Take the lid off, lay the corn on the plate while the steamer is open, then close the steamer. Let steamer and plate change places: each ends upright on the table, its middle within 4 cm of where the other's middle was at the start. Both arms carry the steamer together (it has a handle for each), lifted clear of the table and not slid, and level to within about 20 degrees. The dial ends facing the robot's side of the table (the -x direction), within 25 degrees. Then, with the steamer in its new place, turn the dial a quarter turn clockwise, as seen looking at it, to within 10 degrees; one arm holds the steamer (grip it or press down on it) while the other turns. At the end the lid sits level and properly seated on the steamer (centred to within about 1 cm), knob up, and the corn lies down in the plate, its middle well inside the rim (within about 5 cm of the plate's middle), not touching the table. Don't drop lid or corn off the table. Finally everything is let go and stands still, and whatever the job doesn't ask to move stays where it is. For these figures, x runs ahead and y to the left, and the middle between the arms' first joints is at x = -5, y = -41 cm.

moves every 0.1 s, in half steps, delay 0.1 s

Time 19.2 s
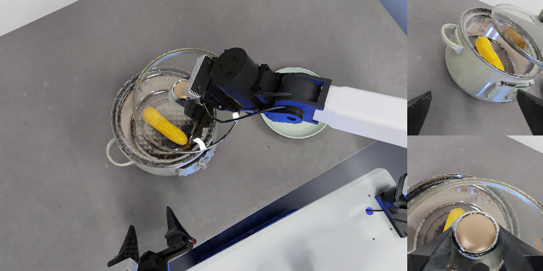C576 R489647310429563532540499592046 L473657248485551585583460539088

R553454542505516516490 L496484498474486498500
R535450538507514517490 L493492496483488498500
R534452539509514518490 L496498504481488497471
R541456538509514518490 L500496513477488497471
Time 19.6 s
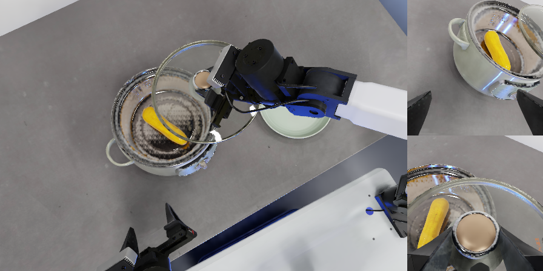C576 R500648315432563537547499588046 L473654249481562576579464549083

R553458542507514517490 L503492521474486498483
R534454539509512518490 L498496513482488500500
R532452538509512518490 L498504521484488501500
R539454538509514518490 L503506535482490500500
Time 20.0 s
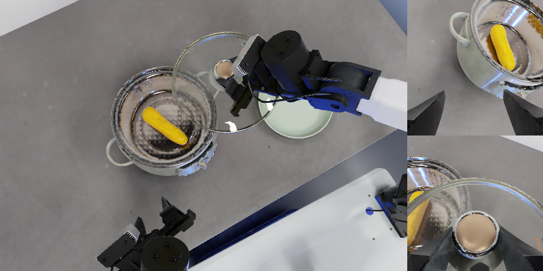C576 R510648321435563542554499584046 L474653253478572566576470558060

R553456542508514515490 L506506546482490500500
R537456538510514516490 L504504529489492499500
R535458538511512514490 L502506528488492501500
R541460538511512514490 L504506538487492500500
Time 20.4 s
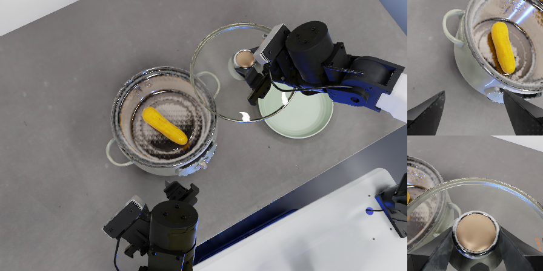C576 R520648327438563548560499580046 L476654260477578558573474564060

R556460546511514514490 L505508547484490501500
R539456539513512515490 L501508530488492501500
R535456538513510515490 L502508528488494501500
R539456539513510515490 L503508535487492500500
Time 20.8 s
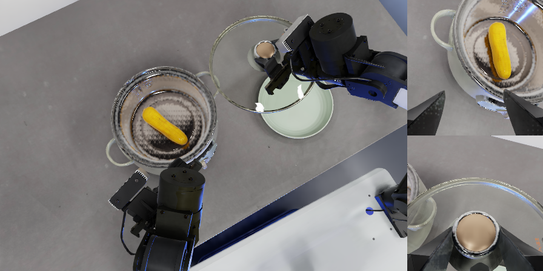C576 R531649332442563552567499574046 L477655268476583551570479568060

R555460547512514513490 L506510546484492501500
R539458539514512512490 L505510527487494500500
R536460536514512512490 L505510527487494500500
R541460538512510513490 L505510534485492499500
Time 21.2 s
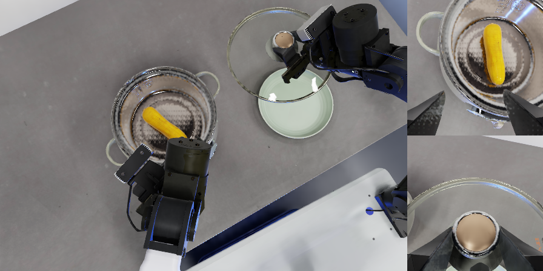C576 R541650338446563557573500569046 L479655276475586544567483572060

R556460548512514513490 L507514544482492500500
R540460540515512510490 L504514524487494500500
R538462537515510510490 L504512524487494500500
R543462539514510512490 L505510534484494501500
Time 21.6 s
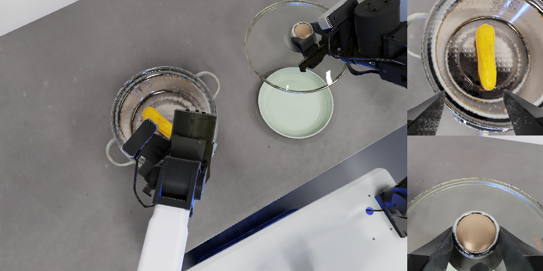C576 R551650343451563561578500563046 L481656283474589537565487575060

R558460549514514512490 L507514544482492500500
R539458542516510508490 L502516523484494501500
R535458538516508508490 L503514521484494501500
R542460541515508510490 L505512531482492500500
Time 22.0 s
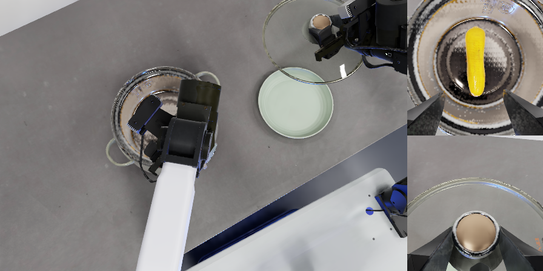C576 R562651349456563564583500556046 L482657291474592530562492578060

R558462549515514510490 L506516541480492499500
R542460541517512506490 L503518521482494500500
R537462538517508506490 L497514501488496501500
R543464544516508508490 L496510491492498503500
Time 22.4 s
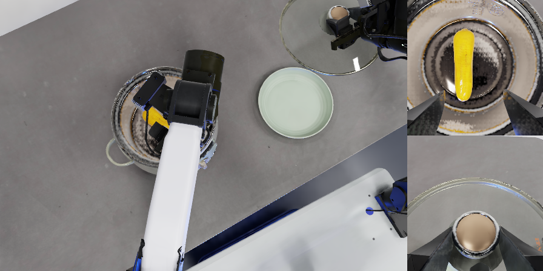C576 R572651354461562568587501549046 L484658298475594522559497580060

R557464551517512506490 L495508493494498504500
R544462542516510504490 L496508496
R529458537517506506490 L494510495
R523456534517504506490 L494512495
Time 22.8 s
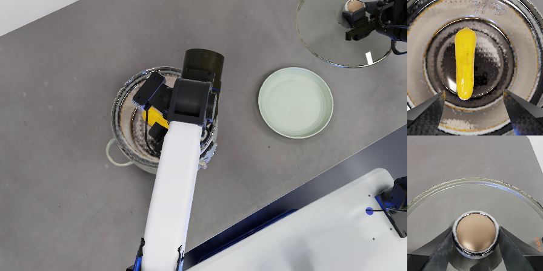C576 R583653360467563570591501542046 L484658298475594522559497581060

R522458533517504506490 L494510495
R522456533518504504490 L494510495
R514456529518502504490 L494510495
R509454527518500504490 L494510495
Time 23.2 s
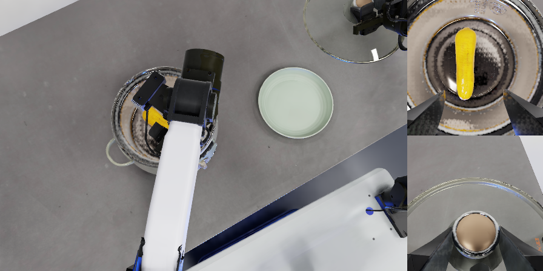C576 R588653363469563571592502538046 L484658298475594521559497581060

R506456523518500504490 L494510495
R506456523518500504490 L494510495
R507456526518502504490 L496508496
R507456526518502504490 L496504498
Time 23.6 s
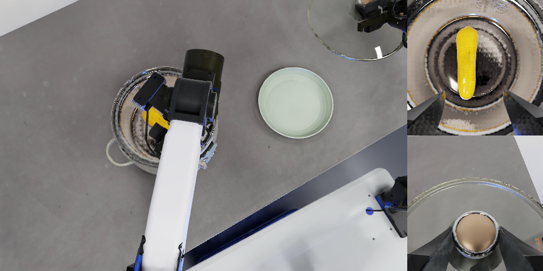C576 R590653364470563572593502537046 L484659298474595520559499581060

R504454524518500504490
R499454520518498504490
R496454518518498504490
R492454516518498504490
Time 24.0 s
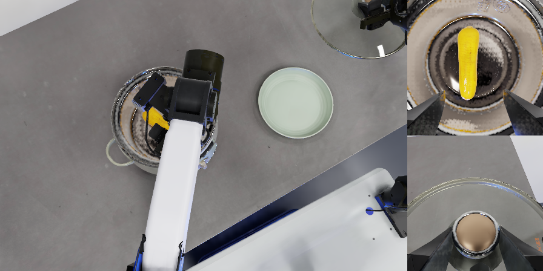C576 R592653365471563572593502536046 L484659298474595519559500581060

R494456517518498504490
R494456517518498504490
R494456517519498503490
R494456517518498504490
R494456517516498504490
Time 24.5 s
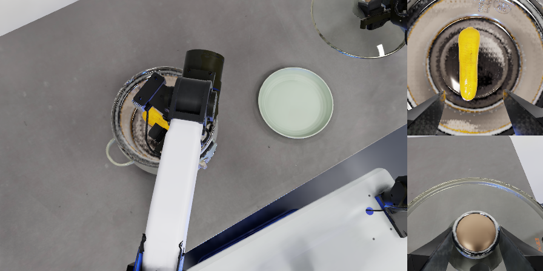C576 R592653365471562573593502536046 L483659298473594519559500581060

R493456514516498504490
R493458514516498504490
R493458514516498504490
R495458515516498504490
R495458515516498504490 L495514502
R493458514516498504490 L487528503499500502500
R493458514516498504490 L480548508496502503500
R495458515516498504490 L476560513496504504500
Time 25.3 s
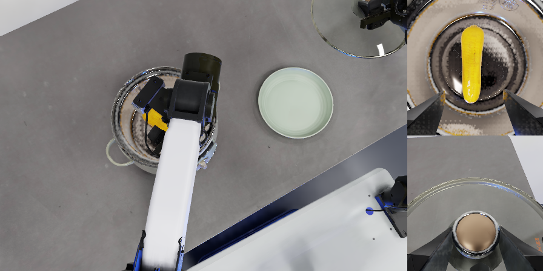C576 R592653365471562573593502536046 L481664297472595517558503581060

R495458515516498504490 L478556513
R495458515516498504490 L478558513498502504500
R493458514516498504490 L477560515
R493458514516498504490 L485542513
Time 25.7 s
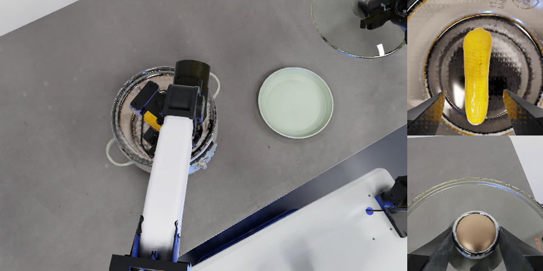C576 R592652365471562573593502536046 L477676299470594514558506581060

R494462513514498503490 L487538513
R495466511514498503490 L487540513502504501500
R496468509513498502490 L487542512
R496468509513498502490 L488534510
